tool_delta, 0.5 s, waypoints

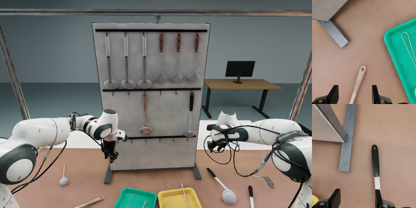R 413 764 993, -2 96 26, 99 -2 14, 51. L -295 747 879, -13 99 7, 78 15 -61, 49. Camera 1057, 0 38 92, 100 0 0

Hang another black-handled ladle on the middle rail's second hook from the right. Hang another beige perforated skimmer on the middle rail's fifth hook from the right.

R508544661503459493501 L404479681490459535500
